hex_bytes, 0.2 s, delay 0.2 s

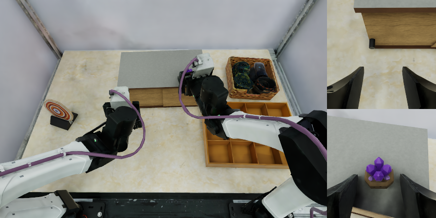R 82 538 455, -26 9 96, 97 0 26, 62. L -143 588 330, -4 38 92, 100 1 4, 59. Camera 709, -2 87 50, 100 2 0

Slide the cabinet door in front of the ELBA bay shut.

85B83F6C97E17D77F94A88008008008008008004EB
